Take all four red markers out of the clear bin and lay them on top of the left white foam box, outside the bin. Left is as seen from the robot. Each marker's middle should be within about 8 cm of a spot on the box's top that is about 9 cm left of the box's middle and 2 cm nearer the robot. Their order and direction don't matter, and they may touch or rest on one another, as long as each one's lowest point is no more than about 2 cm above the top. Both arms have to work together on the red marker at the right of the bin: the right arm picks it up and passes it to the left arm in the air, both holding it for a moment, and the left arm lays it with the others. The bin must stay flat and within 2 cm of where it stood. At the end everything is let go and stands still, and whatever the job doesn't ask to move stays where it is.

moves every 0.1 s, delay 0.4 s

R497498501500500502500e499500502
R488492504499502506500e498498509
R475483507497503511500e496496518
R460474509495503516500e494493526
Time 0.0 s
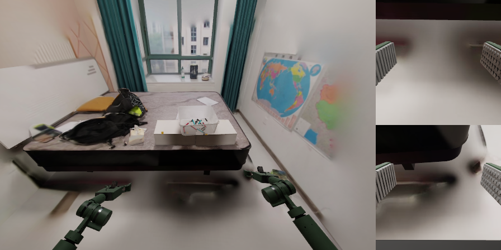C533 R610692392502568573600503494087e612644255 L392707378498569572600500502087e390648239 E500534

R447464509494502519500e492490532
R436455506493500521500e491486536
R426446499491498522500e490482540
R421437489489495521500e489478542
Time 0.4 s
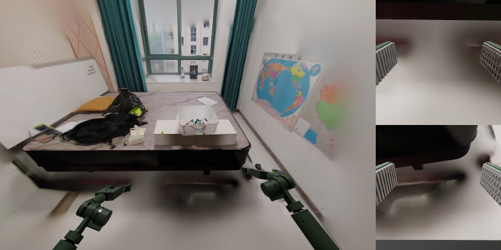C533 R602687394495571570598516491086e611643260 L392707378498569572600500502087e390648239 E500534

R420431477488492519500e488474542
R425430466488490515500e488472540
R433431455488487511500e488468539
R447437449489486506500e488467535
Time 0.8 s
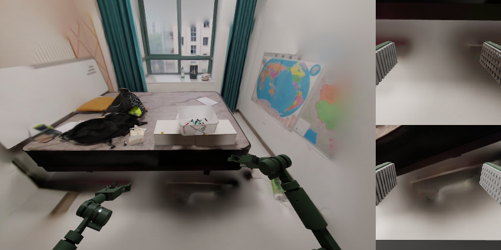C533 R572668394471575560589545487086e607636275 L392707378498569572600500502087e390648239 E500534

R459443445491485501500e489466532
R473451446493486498500e490468527
R485462451494488496500e491471522
R493472462497490495500e493476516
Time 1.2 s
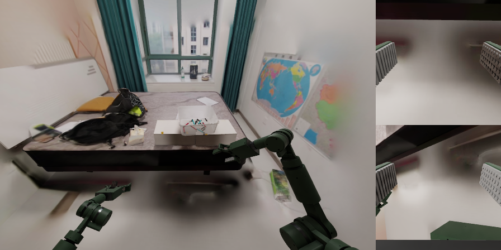C533 R541639376447576537580560490086e602624292 L392707378498569572600500502087e390648239 E500534

R497480472498492495500e495481512
R499489485499496497500e497489507
R500496495e499497502
hold
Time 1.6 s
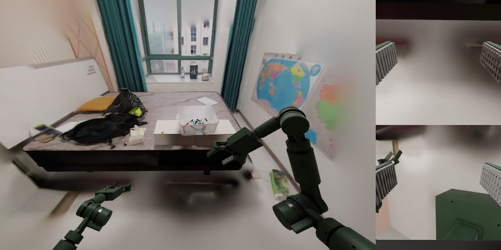C533 R531620354445582517583556500086e598612303 L392707378498569572600500502087e390648239 E500534

hold
hold
hold
L502499502500500499500e500500502
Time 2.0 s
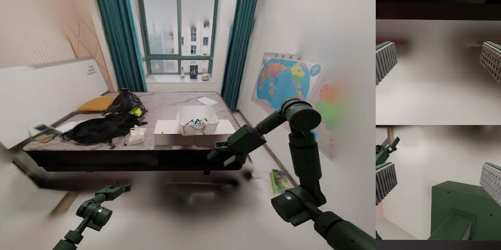C533 R531616348447584513585553503086e597607305 L392707378498569572600500502087e390648239 E500534

L508496506499498496500e502500509
L516490512498496491500e504499519
L526483519497496487500e505498528
L536477523495496485500e506496536
L545469524494496482500e507493542
L556460523493497480500e508490547
L564452519491499480500e509485551
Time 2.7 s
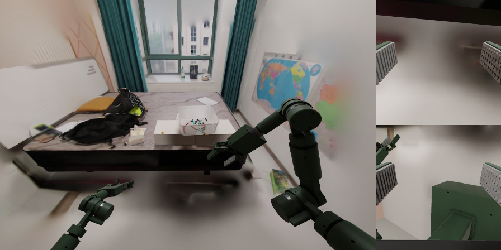C533 R531616348447584513585553503086e597607305 L397704381502571570599490506087e391647244 E500534

L569442513490502481500e511480554
L572433505489505482500e511474555
L572427495489507485500e511469554
L567424485489509488500e511464552
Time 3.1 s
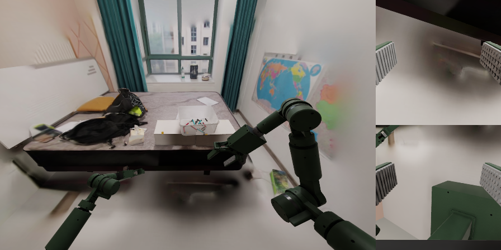C533 R531616348447584513585553503086e597607305 L419691389520576562592464514087e394643263 E500534

L559423474489512492500e511460549
L548425465489513496500e511456545
L537430460490513500500e511455539
L525437457493513503500e510456533
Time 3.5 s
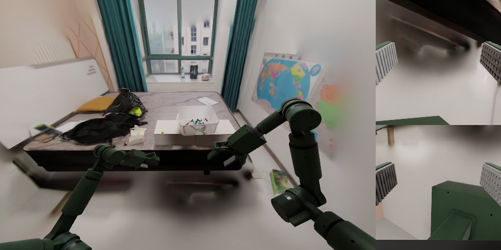C533 R531616348447584513585553503086e597607305 L450663388543578545582445516087e399632285 E500534

L515445458494512505500e509458527
L506454462496510507500e508460522
L499462467497509508500e507465517
L496471474498507507500e506471512
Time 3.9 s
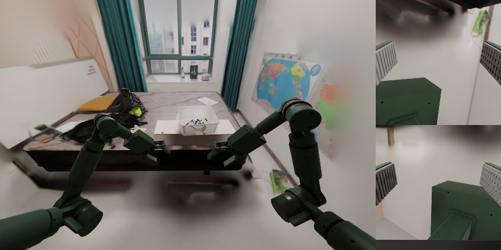C533 R531616348447584513585553503086e597607305 L469633370553582521583445510087e403614303 E500534

L496480482500504505500e503480508
L497488489500503503500e502488504
L499495497e501495502
hold
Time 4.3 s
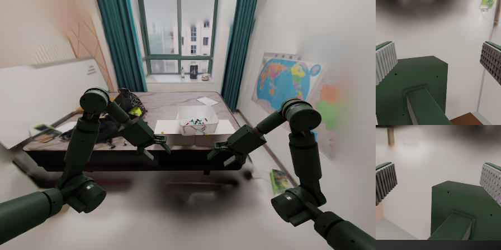C533 R531616348447584513585553503086e597607305 L470615354546589508589454501087e407599312 E500534

hold
hold
hold
B505499499
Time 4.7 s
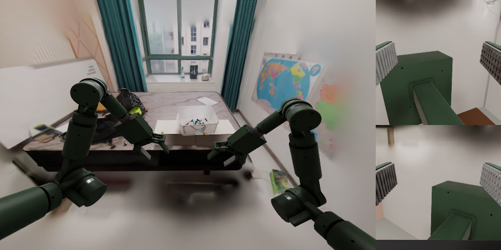C533 R531616348447584513585553503086e597607306 L469611350542590506591458498087e408594314 E500534

B510498499
B515498500
B518497500
B519496500
B519496500
B519496500
B519496500
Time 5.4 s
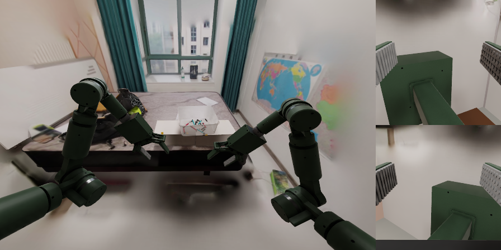C533 R531614350447584513585553503086e598605307 L470609352542590506591458498087e408592316 E500534

B519496500
B519496501
B519496501
B519496500
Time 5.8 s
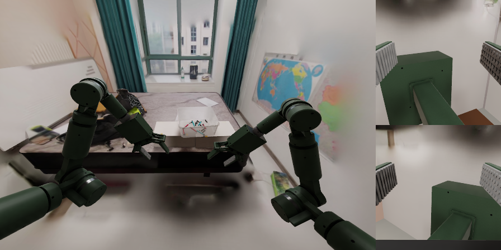C533 R531615349447584513585553504086e598606307 L470609352542590506591458498087e408592315 E500534

B519496500
B519496500
B519496500
B519495500
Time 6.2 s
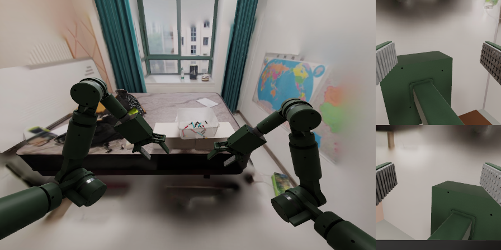C533 R532616349447584513585553504086e598607307 L470610351542590506591458498087e409593314 E500534

B519495501
B519495501
B519496500
B519496500
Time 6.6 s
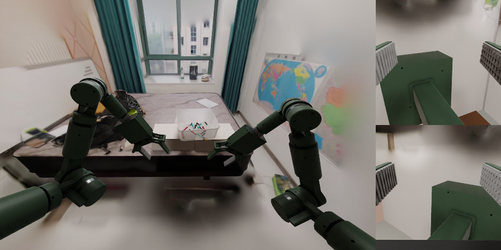C533 R531615346447584513585553504086e597606304 L469609349542590506591458498087e408592312 E500534

B519496501
B519496501
B519496500
B519496500
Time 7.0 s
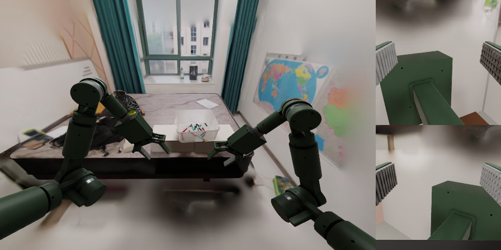C534 R534614349447584513585553505086e601605307 L473608351542590507591458499087e412592313 E500534

B519496500
B519496501
B519496501
B519496500
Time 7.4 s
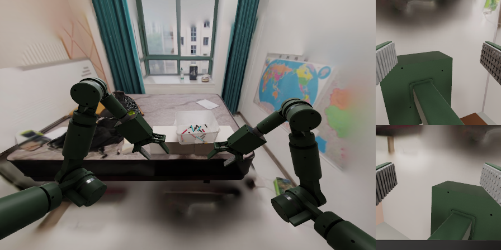C533 R531616349447584513585553503086e597607306 L470610351542590506591458498087e408593315 E500534

B519496500
B519496501
B519496501
B519496500
